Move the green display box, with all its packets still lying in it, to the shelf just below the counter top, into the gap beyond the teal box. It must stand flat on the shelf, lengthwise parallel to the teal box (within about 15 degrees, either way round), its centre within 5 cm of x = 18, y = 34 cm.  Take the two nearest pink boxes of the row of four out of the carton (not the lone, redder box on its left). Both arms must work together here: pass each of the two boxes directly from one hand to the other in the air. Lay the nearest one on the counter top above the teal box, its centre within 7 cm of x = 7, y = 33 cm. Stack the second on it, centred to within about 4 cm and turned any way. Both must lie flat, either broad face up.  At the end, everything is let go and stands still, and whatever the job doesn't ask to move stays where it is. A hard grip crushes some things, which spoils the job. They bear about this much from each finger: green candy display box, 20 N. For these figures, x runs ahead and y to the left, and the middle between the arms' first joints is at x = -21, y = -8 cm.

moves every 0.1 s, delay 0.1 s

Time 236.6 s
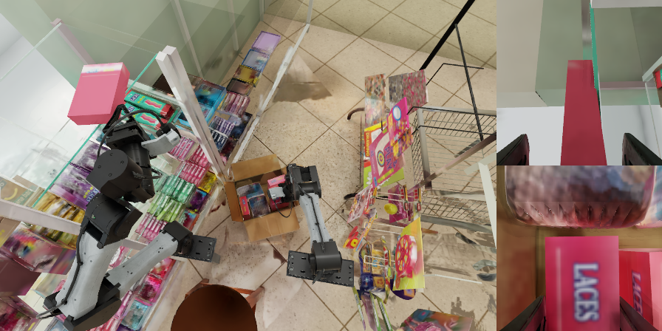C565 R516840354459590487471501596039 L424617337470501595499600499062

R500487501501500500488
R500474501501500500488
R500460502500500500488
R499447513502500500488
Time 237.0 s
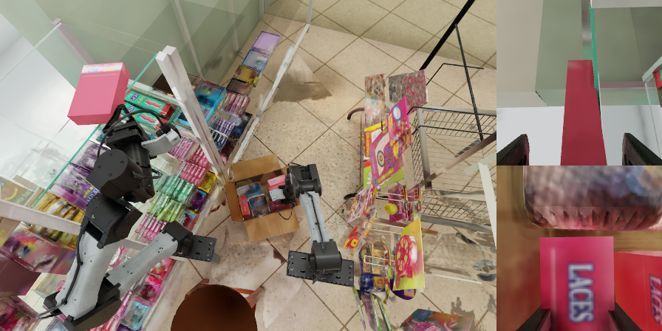C565 R517838346460590481471507596031 L424617337470501595499600499062

R498438529507500500494
R497448535508500500494
R498450530507500500494
R499450519505500500504
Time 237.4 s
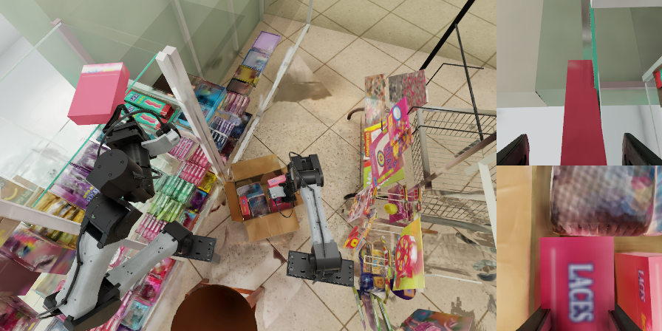C565 R516825350459590484471504596031 L424617337470501595499600499062

R499445512
R499455517504500500500
R499452522505501500500
R499447519505501500500
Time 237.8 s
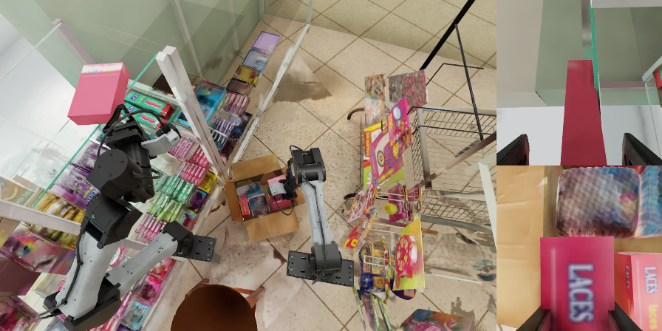C565 R516815350459590484471505596031 L424617337470501595499600499062

R499441514503502501500
R499452516504501501500
R498452517504504502500
R497449513502507503500
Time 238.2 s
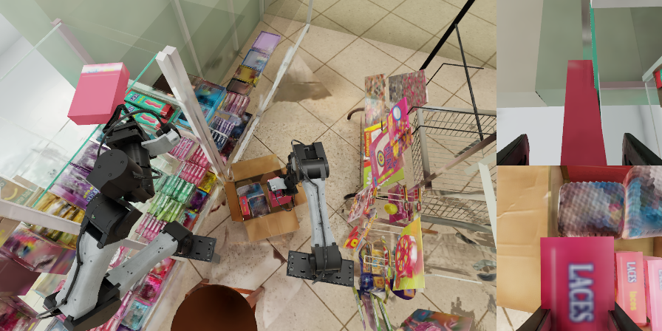C565 R516803351459590484471504596031 L424617337470501595499600499062

R496449511501508504500
R494445515501513507500
R493442517501517509500
R492439514499521511500
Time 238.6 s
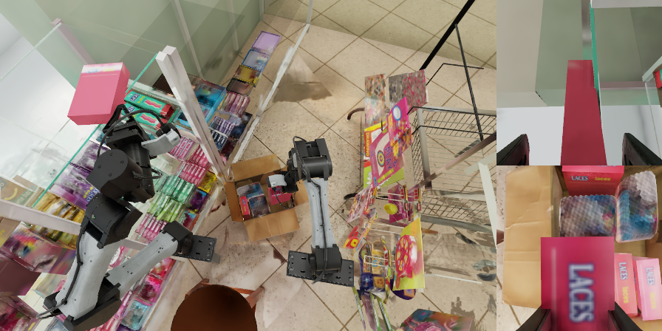C565 R515791350455588485478505597031 L424617337470501595499600499062

R493439515498523512500
R494440515497525512500
R494440515497525513500
R494440514497525513500
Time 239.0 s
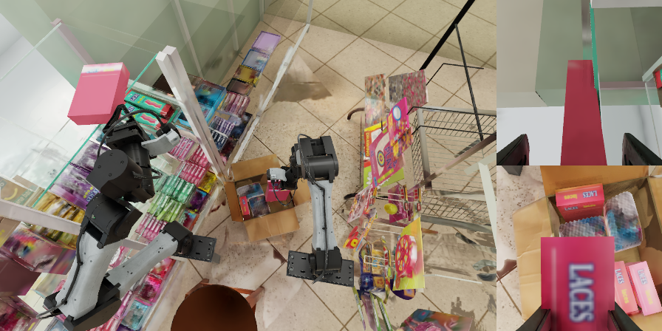C565 R512778351446583490496509599031 L424617337470501595499600499062

R494439514497525514500
R494439514497526514500
R494439513497526514500
R494439511496525514500
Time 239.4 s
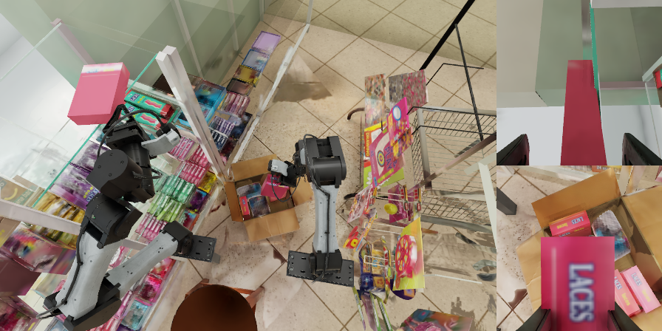C565 R510765353437578501517513598031 L424617337470501595499600499062

R494439509495525515500
R495439509495525515500
R495439508494525515500
R495439507494524516500 L502500501500502500500
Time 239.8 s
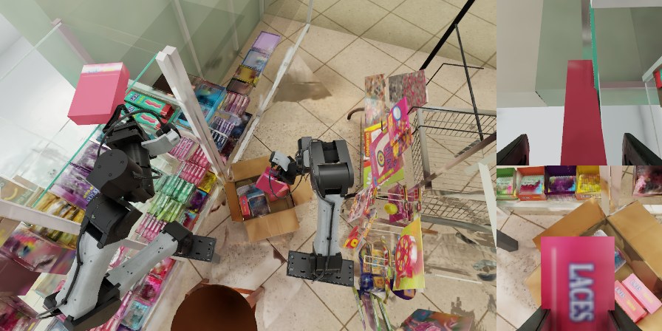C565 R508751354431571512536519591031 L424617337470501595499600499062

R496439506493524516500 L504499501500503500500
R496439503492523516500 L515505503500512500514
R496440502492522517500 L526510505500520500514
R496440502492521517500 L532515506500526500506
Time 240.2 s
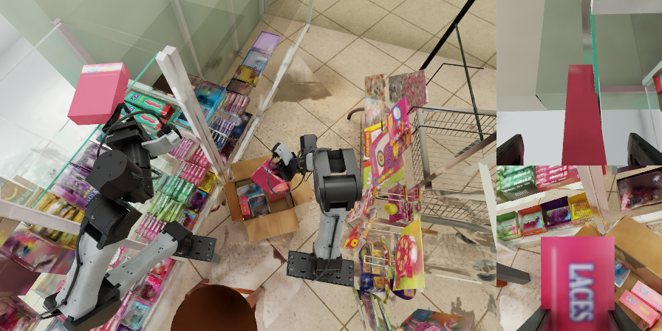C565 R506737355427565523552530580031 L426617337477500597500600500075

R496440500491519518500 L538522509499529501500
R497440499490518518500 L541524510499532502500
R497439499491517518500 L543523508499534501500
R498439498491516518500 L544523506499535502500
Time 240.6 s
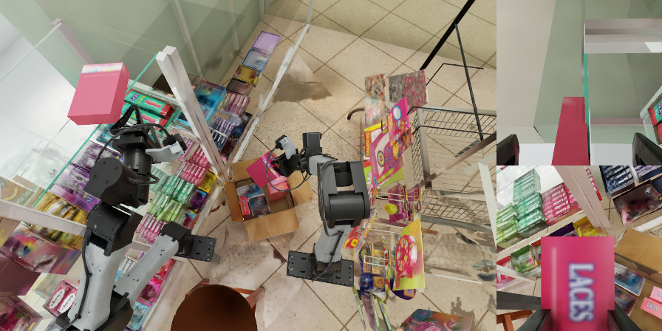C565 R505723355425558531561544566031 L433622339499499600500600501075

R498440497490515519500 L546523505499536501500
R499441496489514520500 L546524502498536501500
R499442494488513520500 L544525500498536502500
R501442492488511520500 L541525496498535501500
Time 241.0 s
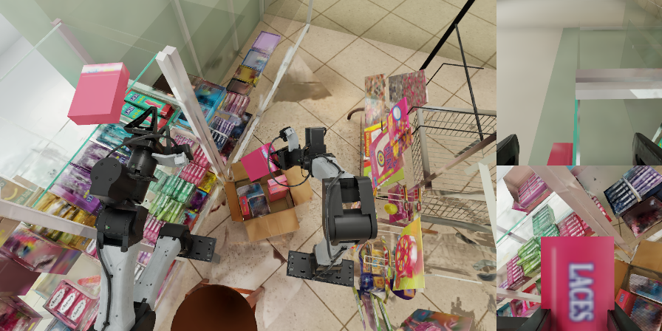C565 R504708355421549537561558553031 L442626340527498596500600502075

R501441492488510520500 L539526494498534501500
R502439494489509521500 L536526492498533501500
R502436495490509521500 L533525491498531501500
R502433496490508522500 L529525491497529501500
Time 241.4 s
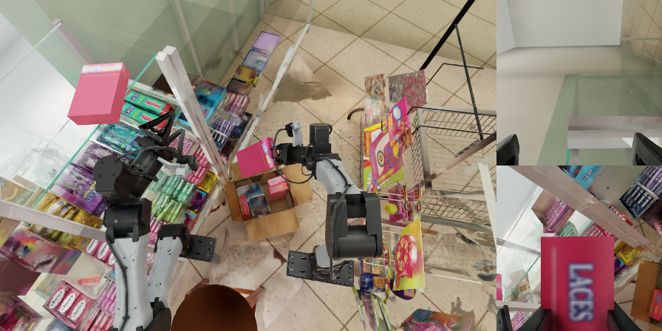C565 R504696353418542538555574538031 L451630339553497585499600504075

R503430496491507522500 L526526492496527500500
R503428497491505522500 L522526495496524500500
R504427496492505522500 L520527497495522500500
R503427495492504522500 L517525497494519500500
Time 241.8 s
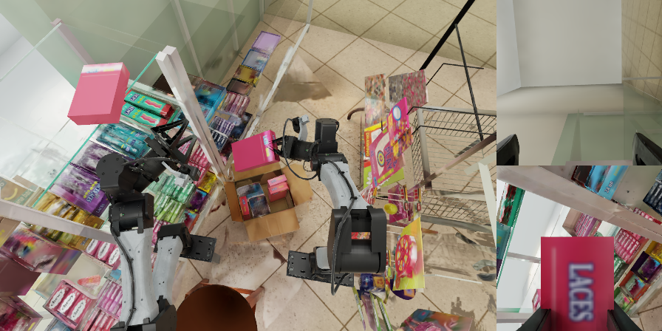C565 R504682353414531540542588523031 L458634336572497570499600506075

R504427493492504522500 L514524498494517499500
R504427493492504522500 L512521498495515499500
R505429492491504521500 L511521499495514499500
R504444492493503516500 L508519500495510499500
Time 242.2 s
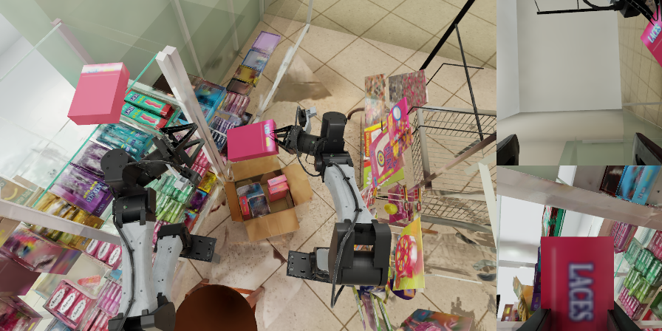C565 R504667352411518542525596513031 L461637335581498559499600506075

R505448491493503514500 L507518500494509499500
R505451492495503513500 L506517500494508499500
R506449493496503512500 L506517501495507499500
R506455493498503510500 L504516502495506499500
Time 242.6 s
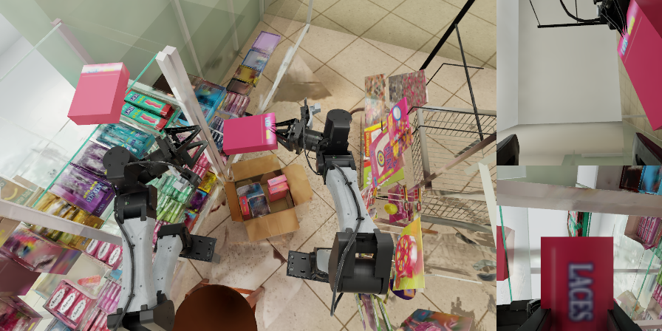C565 R504659352410511542513599502031 L463638334584498554499600505075

R506458493500503508500 L504516502495505499500
R506460493501503507500 L504515502494505499500
R506461493503503506500 L504515502494504499500
R506461493504503506500 L504515502495504499500
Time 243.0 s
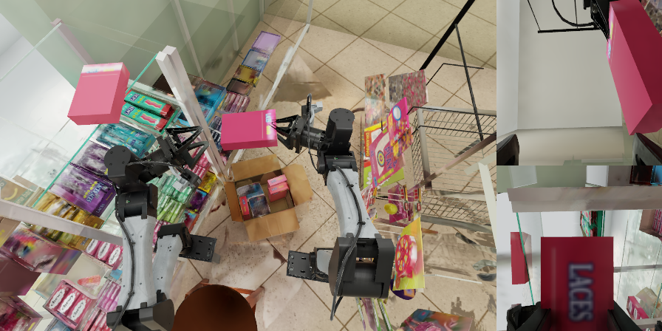C565 R504655351410508543506600496031 L463639334585498552499600505075

R506462493504503505500 L504515502495504499500
R506463493504503505500 L503515503495504499500
R507463493505503504500 L503515503494504499500
R507464493506503504500 L503515503494504499500
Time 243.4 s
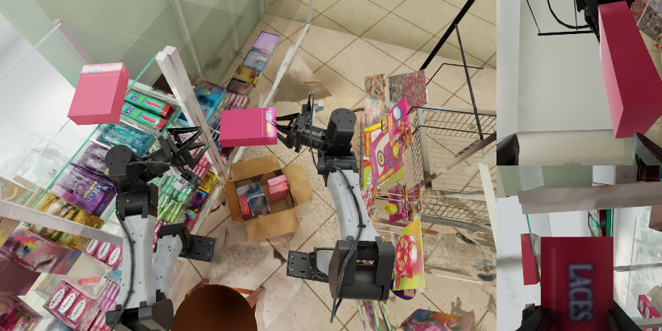C565 R504652351410505543502600493031 L464639334586498551499600505075

R506467494507503503500 L503514502495504499500
R506469494507503502500 L503514502495503499500
R506472494506503501500 L502511502496502500500
R506472494507503501500 L501506501
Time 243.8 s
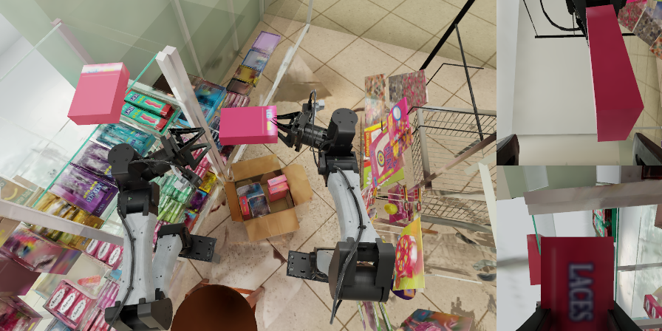C565 R504650351410504543500600492031 L464642335587500549500600501075

R506472494508503501500 L500503500
R505476495507503500500 L500502499
R503486498504502500500
R502496501
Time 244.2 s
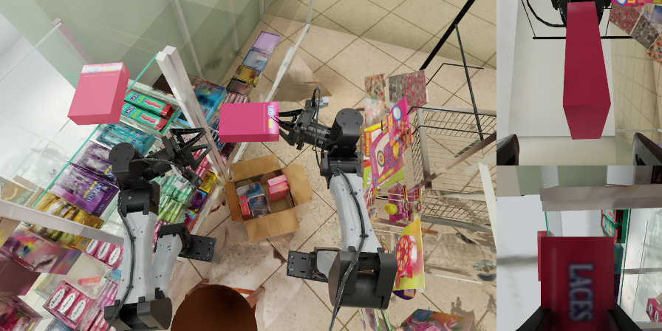C565 R505643348411500545500600500031 L464643335588500548500600500075

R502502503
R501503503
R501503502
R500503502
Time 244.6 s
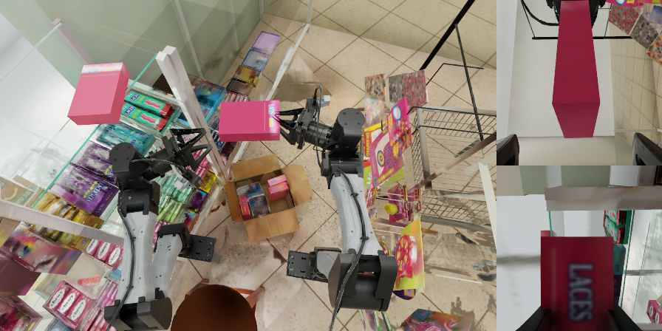C565 R505642348411500545500600500031 L464643335588500548500600500075

R500503502
R500503502
R500503502
R500503502
R500503501
R500503501
R500503501
R500502501
R500502501
R500502501
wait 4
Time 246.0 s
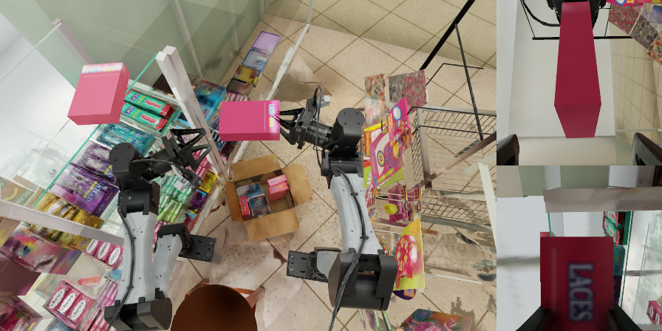C565 R506643349411500545500600499031 L464643334588500548499600500075

L510500506
L518500511
L514501514
L511500518501496500500
L512498516502496500500
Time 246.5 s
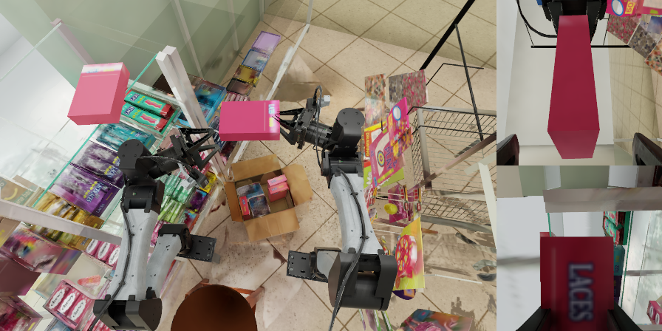C565 R506643349411500545500600499031 L470644336590501544499600499075

L513498515501497500500
L510498514501496500500
L508496513501496500500
L507494511502497500500
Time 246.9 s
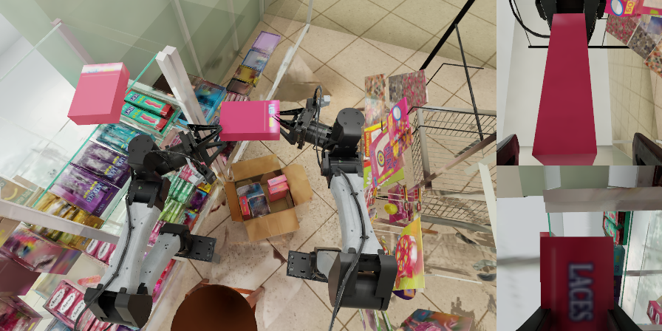C565 R506643349411500545500600499031 L475645338590502544499600498075

L507493510503497500500
L507491509503498500500
L506489507504498500500
L504488506504498499494
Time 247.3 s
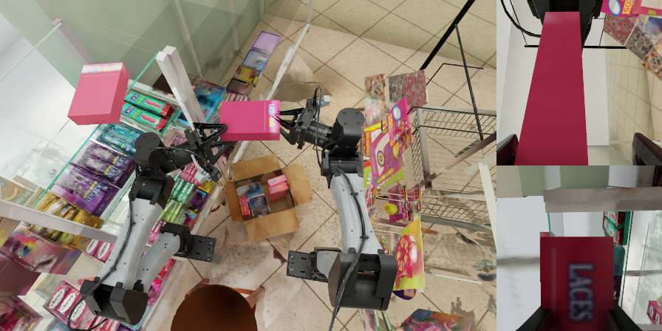C565 R506643349411500545500600499031 L477647340590504544498600495075

L503487504505499499494
L501487503504499499488
L501489503503499499488
L501488503503499499488
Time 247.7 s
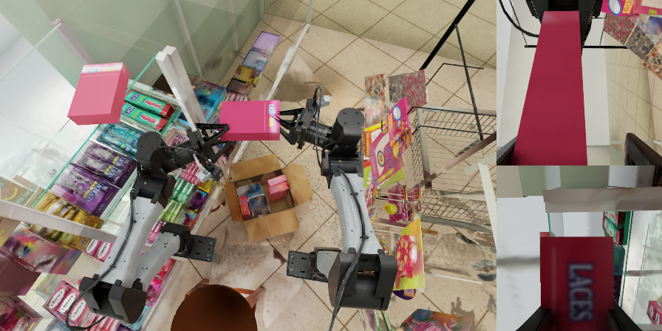C565 R506643349411500545500600499031 L478647340590503544499600497060

L501488502503499499488
L501489502503499499488
L501491502502499500488
L500494502501499500488
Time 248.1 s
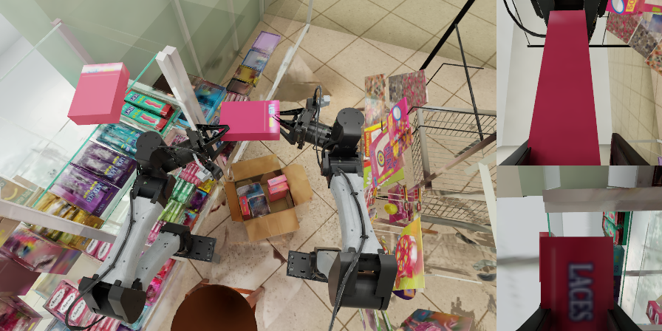C565 R506643349411501545500600499031 L478645340590501544499600499042

L500496501501499500488
L499498500501499500492
L499498500501499500493
L499498500500499500494
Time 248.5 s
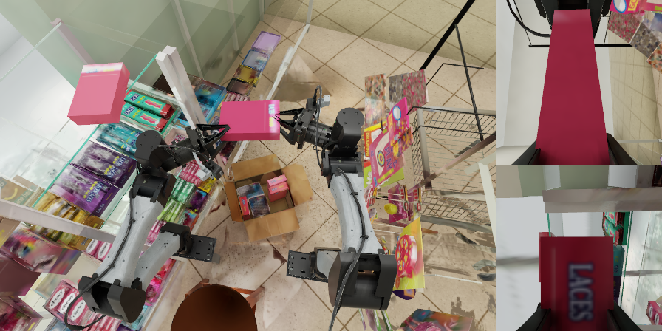C565 R506643349411501545500600499031 L478644340590501544499600499036

L499498500501500500494
L499498500501500500504
R500500499500500500519 L499499499
R500500498500499500519 L500499498500501500500
R504500495500499500511 L486496501500500500500
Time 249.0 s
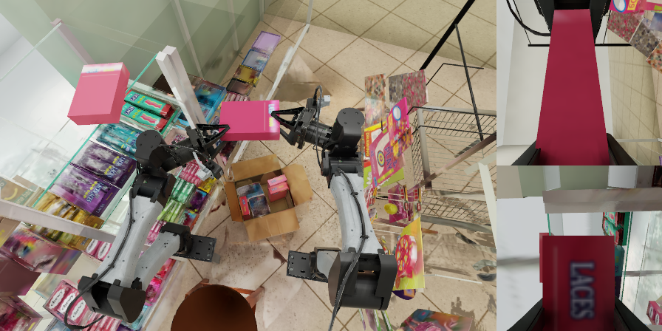C565 R506643349411501546500600498048 L478645341589502545499600498036

R508500493 L472492505500498500500
R508500494 L475490504
R508500493 L484481509502495500500
R507503492 L492471514503492500500
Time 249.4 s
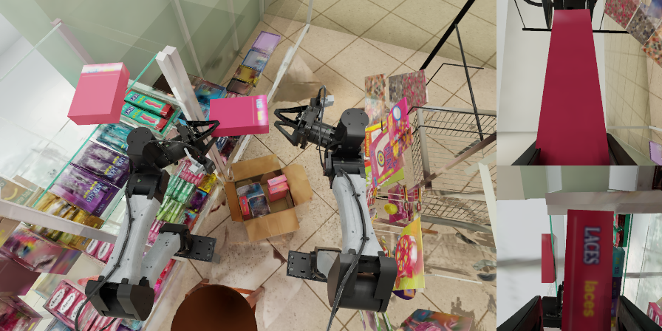C565 R508642349411500546500600500049 L471644345586504550499600494036

R506504493 L493472513504491500500
R506505492 L491470518504487500500
R507506492 L490469521502484500500
R508507492 L488463524503482500500
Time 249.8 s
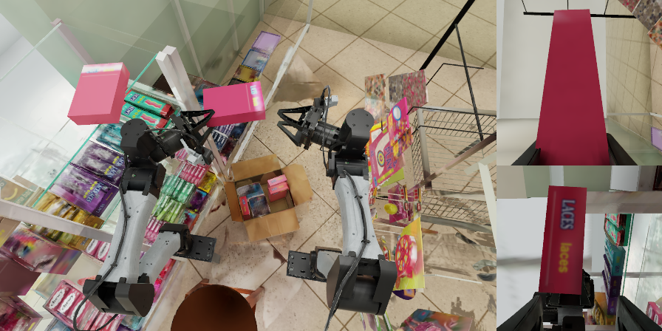C565 R511641348412499547500600501049 L468637351580505560499600494036

R507508492 L486459525504480500500
R506509492497498500500 L484459523504479500500
R506509492497498500500 L483459522503478500500
R504510494497499500500 L481459520503477500500
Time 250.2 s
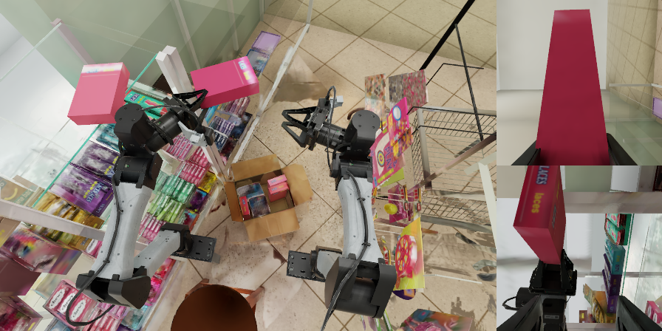C565 R513641346412500547500600501049 L465626358566507575498600493036

R502510495 L479457519504477500500
R500510496 L475458515505476500500
R500510497 L473458511505475500500
R500511497 L470460507504474500500
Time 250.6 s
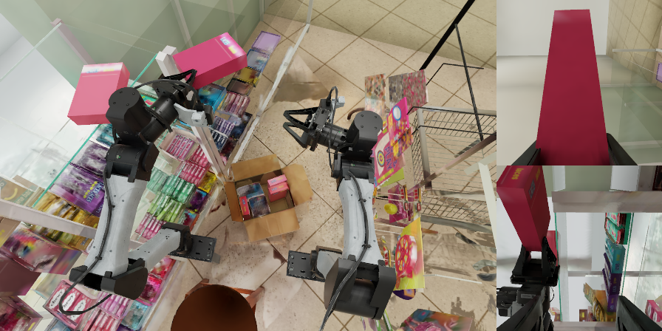C565 R513640346411500547500600501049 L459616364547508588497600492036

R500510497 L468460504505473500500
R501508497 L466463502505472500500
R501504498 L465466500505472499500
R500502499 L464470499505472499500
